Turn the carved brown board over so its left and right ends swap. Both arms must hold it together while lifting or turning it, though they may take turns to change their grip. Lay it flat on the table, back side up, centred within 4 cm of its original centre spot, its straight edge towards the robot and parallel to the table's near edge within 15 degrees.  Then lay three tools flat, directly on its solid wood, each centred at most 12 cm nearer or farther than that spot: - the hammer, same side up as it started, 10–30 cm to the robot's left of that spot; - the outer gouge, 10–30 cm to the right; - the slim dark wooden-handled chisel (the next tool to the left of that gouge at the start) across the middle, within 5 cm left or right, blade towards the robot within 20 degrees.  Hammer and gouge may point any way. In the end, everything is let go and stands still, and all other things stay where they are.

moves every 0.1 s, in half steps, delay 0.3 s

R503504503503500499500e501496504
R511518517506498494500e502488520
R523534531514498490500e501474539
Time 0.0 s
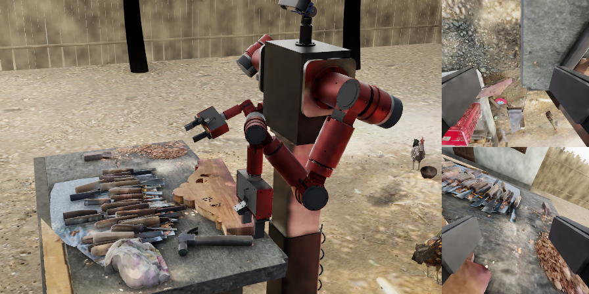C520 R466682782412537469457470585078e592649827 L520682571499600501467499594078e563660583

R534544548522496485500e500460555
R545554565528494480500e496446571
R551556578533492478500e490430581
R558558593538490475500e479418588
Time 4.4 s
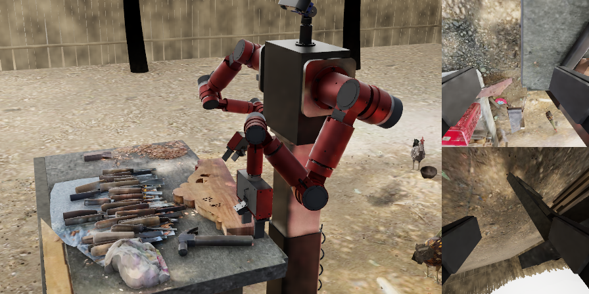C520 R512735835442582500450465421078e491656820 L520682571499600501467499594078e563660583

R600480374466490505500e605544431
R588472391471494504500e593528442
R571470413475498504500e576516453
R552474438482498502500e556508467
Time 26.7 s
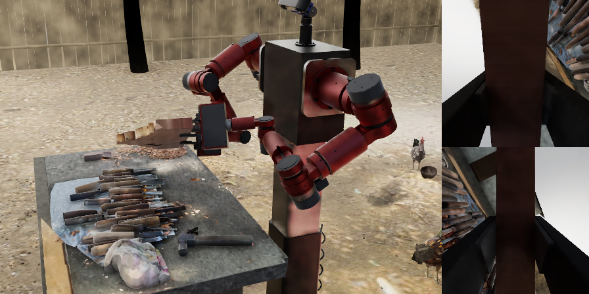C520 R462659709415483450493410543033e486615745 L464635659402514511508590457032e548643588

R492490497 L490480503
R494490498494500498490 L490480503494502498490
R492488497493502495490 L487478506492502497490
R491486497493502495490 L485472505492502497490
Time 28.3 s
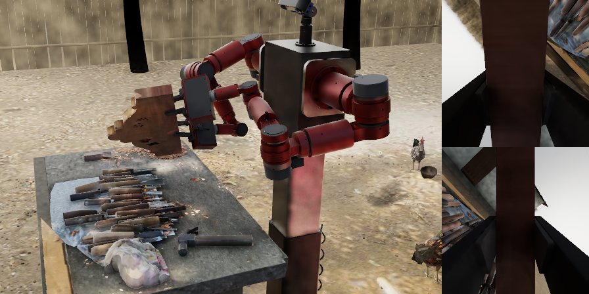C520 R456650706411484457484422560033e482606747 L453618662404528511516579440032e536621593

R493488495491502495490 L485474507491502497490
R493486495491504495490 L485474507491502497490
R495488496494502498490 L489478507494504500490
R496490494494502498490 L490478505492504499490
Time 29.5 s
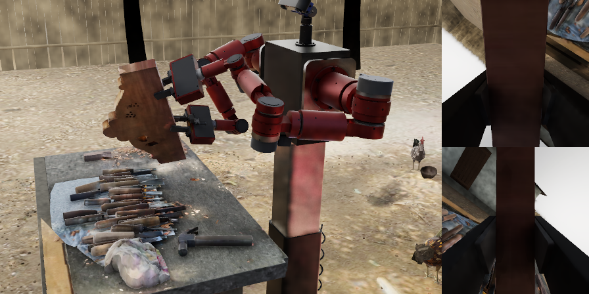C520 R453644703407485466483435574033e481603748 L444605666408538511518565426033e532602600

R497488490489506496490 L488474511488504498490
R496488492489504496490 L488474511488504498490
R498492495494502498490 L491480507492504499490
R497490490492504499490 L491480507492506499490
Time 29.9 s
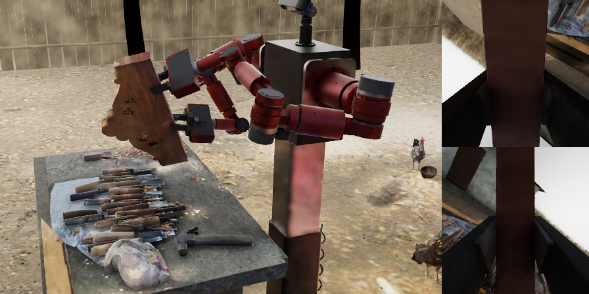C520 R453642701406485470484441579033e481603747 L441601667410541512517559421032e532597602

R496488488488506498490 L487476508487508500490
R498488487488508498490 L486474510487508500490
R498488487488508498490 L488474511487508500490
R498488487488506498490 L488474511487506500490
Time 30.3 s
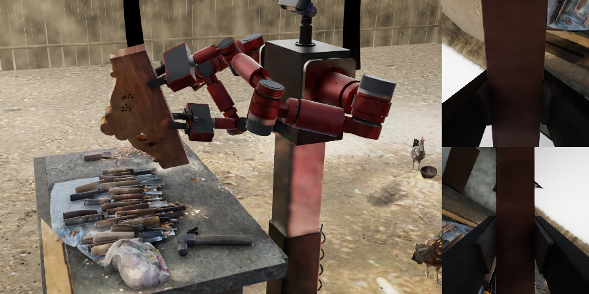C520 R452640699405485474485447583033e482603746 L439597669411543512515553417033e532591606

R499492491492504499490 L491480507492504499490
R498492489492504499490 L493480508491506501490
R495488483487508500490 L490476509487508500490
R496486482485510499490 L490472511485508501490
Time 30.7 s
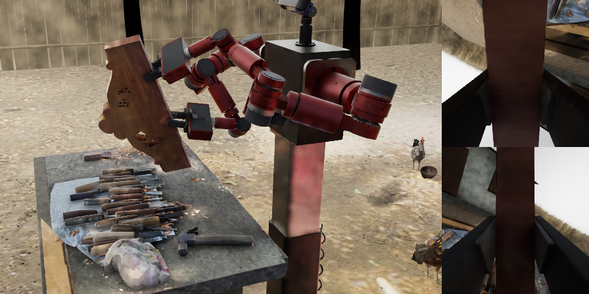C520 R451638697403485480489454588033e483604745 L436592671412546513511546412033e533586611

R498488482485508499490 L489472513487510502490
R498490487489506500490 L492480510489508500490
R498490482489508502490 L495478509489508502490
R495488477487510502490 L494474511486510504490
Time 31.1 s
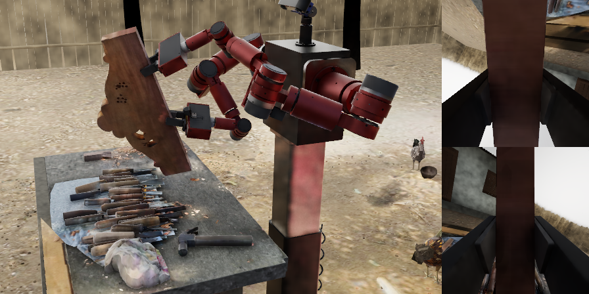C520 R450635693402483487494463593033e486605742 L434588673413547514506537407033e534582616

R495488477485510501490 L494474511486510504490
R497488480487510502490 L494476511486510504490
R500494489493504502514 L498486506493504502490
R501500496499500502508 L499494502
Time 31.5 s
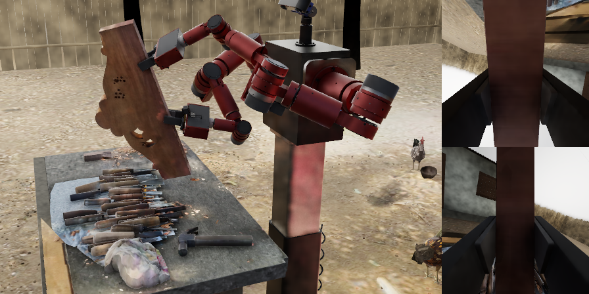C520 R449633689402481496501472596033e490607739 L433583675413548515499528404032e536579620

hold
Le502492494
Le503490492
L499494497
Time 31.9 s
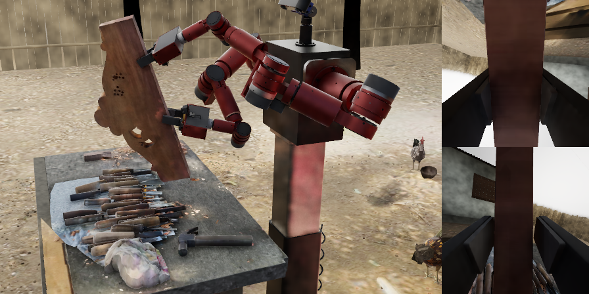C520 R449631688402480500505476597043e492608737 L432582676414548515496523403033e537578623

hold
R494490498498502493509
R489480496498502487509
R487474495500502487500
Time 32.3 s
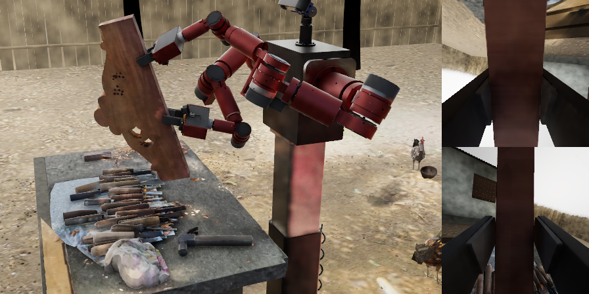C520 R449631687402480500505476597041e492608737 L432581676413548515496523403033e537577623

R487474495500504489500
R491478497499504491500
R491478495499502491500
R489476494498502489500e489484507
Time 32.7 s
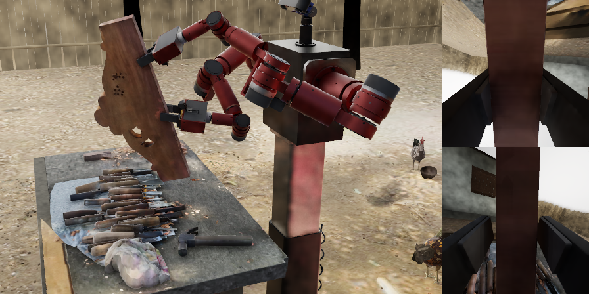C520 R447628687401489502504476597050e491603738 L432581676413548515496524403033e537577623

R489474496498504487500e488484509
R486478497498504487500 Le503490492
R491480497499502491500 Le503488492
R491480497499502491500 L499496496
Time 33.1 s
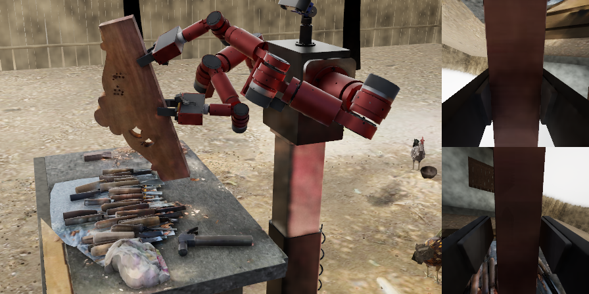C520 R445623685400497504504476597050e489598738 L432581676413548515496524403033e537576623

R491480497500504489500
R491480497500504489500
R491482495499502491500
R492482497500502494500
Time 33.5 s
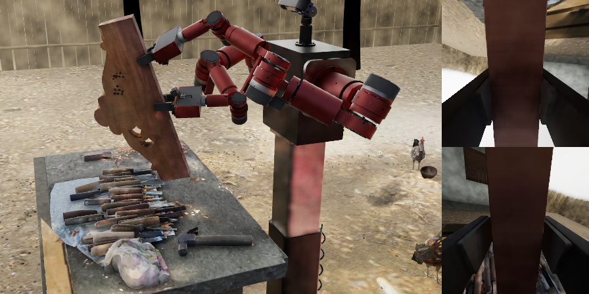C520 R443619685400506506504476597050e489594739 L432581676413547515496524403033e538575623

R494484498500502494500
R494488498
R494490498499500496500e509470499
R494490498498502493500e511466500
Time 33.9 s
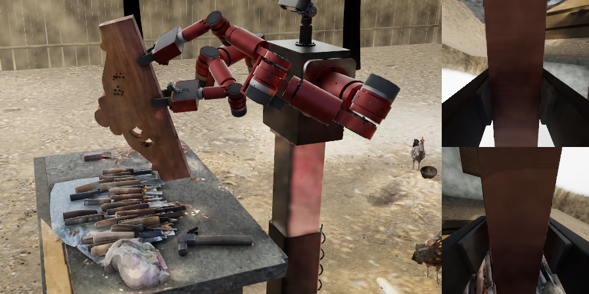C520 R441615684401512508505476597050e489590740 L432581676413548515496524403033e538575623

R496482499
R497488497499500496500 Le504488495
R497492497 Le504488495
R496492499501502498500 L498496495
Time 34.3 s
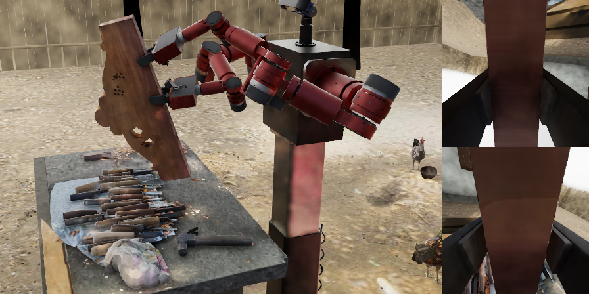C520 R440613684402516509505476597050e490586740 L432581676413548515496524403033e538575622

R496492499501502496500e513474498
R498494499e513470498
R498488499498500499500
R498492499
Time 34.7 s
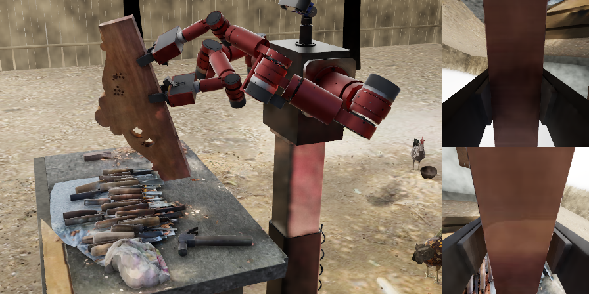C520 R439612683402520509504476597050e490584740 L432581676413547515496524403033e538573622

R498494499501502498500
R498496499
R498496499499500497500e511480500
R498496499e513476500
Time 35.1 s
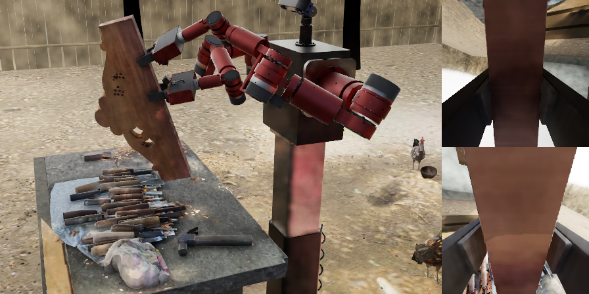C520 R439611683403521510504476597050e492580740 L432581676413548515496524403033e538573622

R498488499 Le504490495
R498494499501502498500 Le504488495
R496496499 L501496498
R499496497499500497500
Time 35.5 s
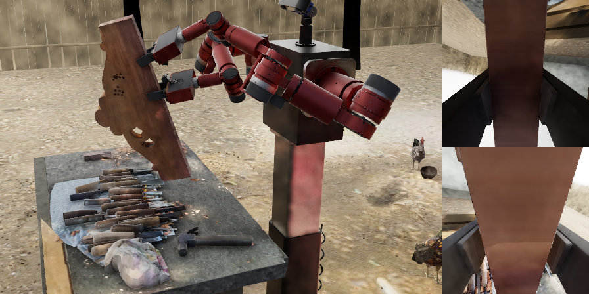C520 R438610683403523510504476597050e494577739 L432581676414548516496524403033e538573622

R498496499e508484501
R497496501e511482500
R500492500500500500460
R500496500500500500460
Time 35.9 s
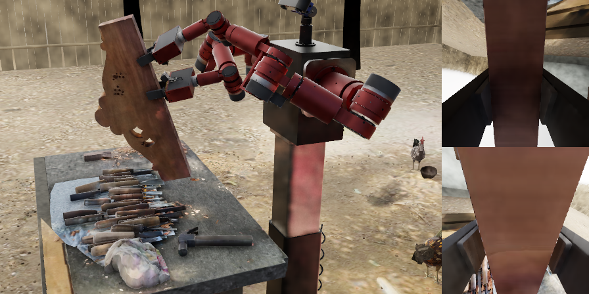C520 R438609682404525510504476597050e494576739 L432581676413548515496524403033e539572622

R500498500500500500468
R500500500500500500468
R500500500500500500468
hold
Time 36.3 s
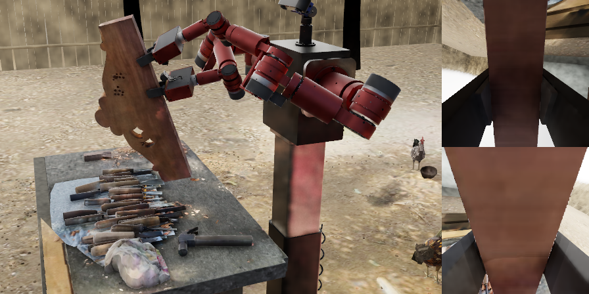C520 R438609683404525511505477597033e496574739 L432581676413548515496523403033e539572622

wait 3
L500502500500500500514
L500502500500500500513
L500502500498502499508
hold
hold
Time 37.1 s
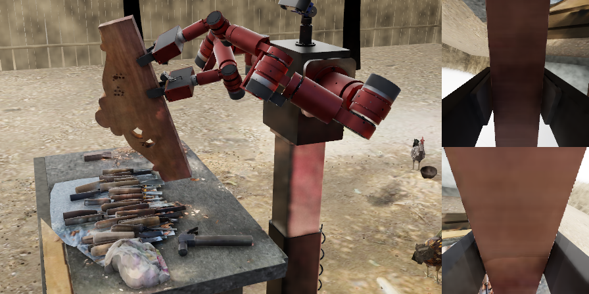C520 R438609682404526511504477597033e496574739 L432581676413547515496524403042e539572622

hold
L511500498499500502532
L525498496501500503532
L526496492501498503516
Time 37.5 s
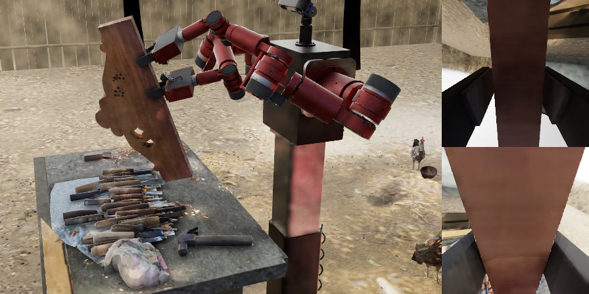C520 R438609682404526510504476597033e496574739 L432581676413547516495524403046e539572621

L524496493499498504500
L525496494
L526496492501500503500
L523496495
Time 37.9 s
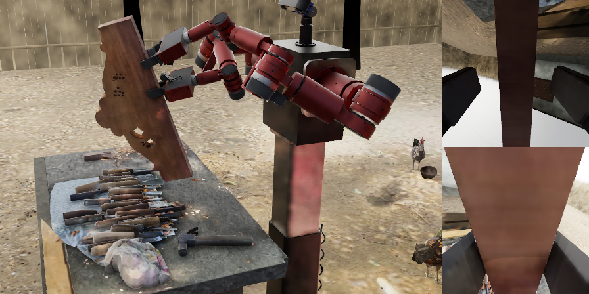C520 R438609682404526510504477597033e496574739 L437581676412546515496524403078e539570615

L523494495499500504500
L521490495
L518490496501500504500
L518490498
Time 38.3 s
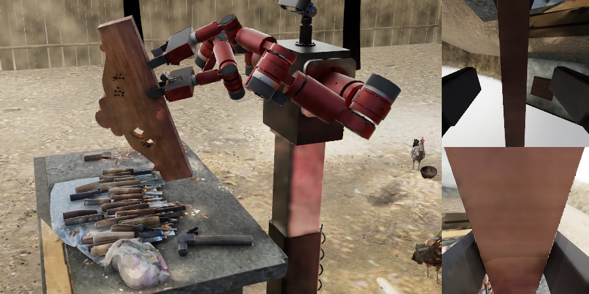C520 R438609682404526510504477597033e496574739 L442580675411544515496524403078e540568609

L517492495499498502500
L514492496
L511494498501500503500
L509496499
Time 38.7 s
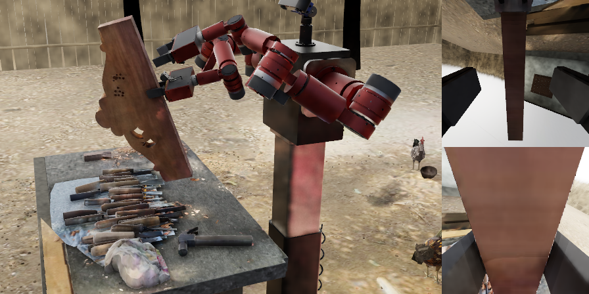C520 R438609682404526510504477597033e496574739 L446578674410541514496524403078e540566606

L511488498499500502500
L516480497501500504500
L516476497500498506500
L516476497500498506500
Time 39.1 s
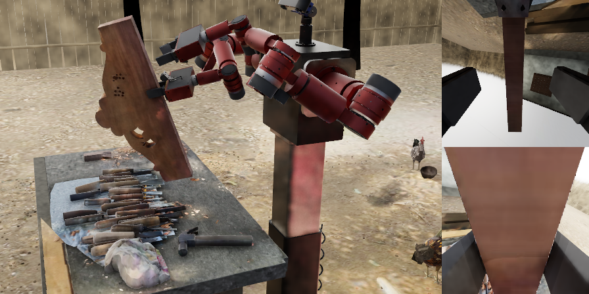C520 R438609682404526510504477597033e496574739 L449577673409540514496524403078e541565604

L509486499
hold
hold
hold
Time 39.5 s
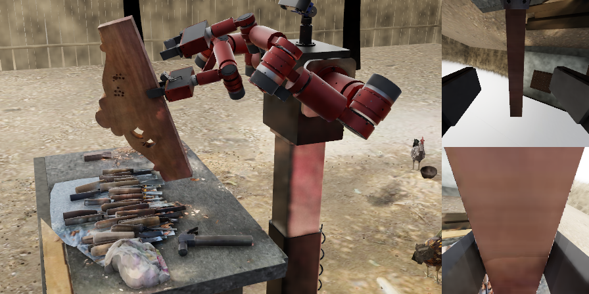C520 R438609682404526510504477597033e496574739 L452572673408536513496524403078e542563603

L499506491498498499500e499504496
L497518467498492499500e493514485
L497532437498484499500e487530470
L497546412496478501500e482546460
L500554392497474503500e482560449
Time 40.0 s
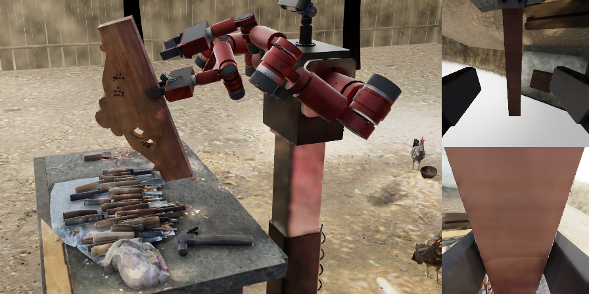C520 R438609682404526510504477597033e496574739 L452573671407536511497523403078e542564602

L507556377499470504500e485570442
L519556369500466506500e487580440
L531554365505464510500e494588440
L543552367508464513500e502590441
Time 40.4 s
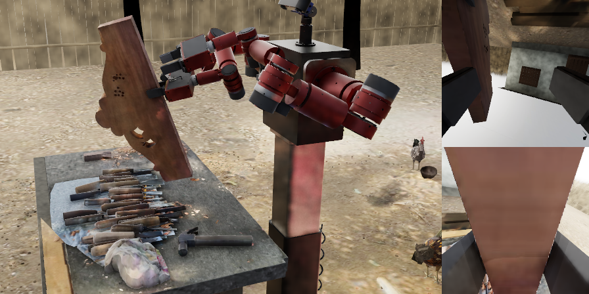C520 R438609682404526510504477597033e496574739 L452582650406534492515520403078e539574593

L554548373508466513500e509588446
L560542384510468514500e515584452
L562538397512470513500e518574460
L558532414511474510500e518562468
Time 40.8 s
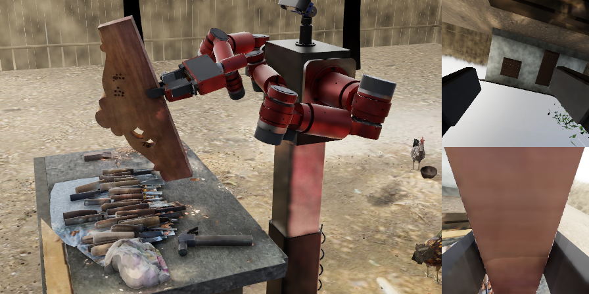C520 R438609682404526510504477597033e496574739 L461592620409525467539526412078e538592580

L545524438507480509500e517546476
L527516465504490506500e511526487
L510508489e505510493
L501502498
